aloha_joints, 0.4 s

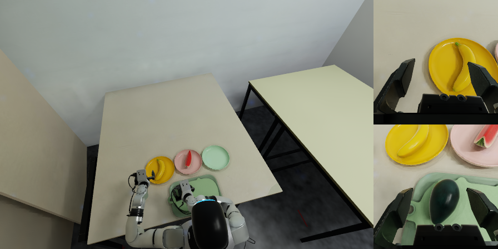R joints -43 -8 62 -17 85 24 -82, 266 98 94, 73 33 -59, 33 -94 -13, 82. L joints -14 70 -11 -2 -76 28 12, 367 308 125, 90 6 -43, 7 -100 0, 81. Camera -94 65 1091, 65 -3 -76, -8 -100 -3
[-0.246, 1.224, -0.186, -0.028, -1.322, 0.488, 0.209, 0.99, -0.750, -0.148, 1.075, -0.296, 1.482, 0.422, -1.439, 1.00]

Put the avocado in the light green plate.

[-0.246, 1.224, -0.186, -0.028, -1.322, 0.488, 0.209, 1.00, -0.698, -0.077, 1.126, -0.066, 1.389, 0.333, -1.369, 1.00]
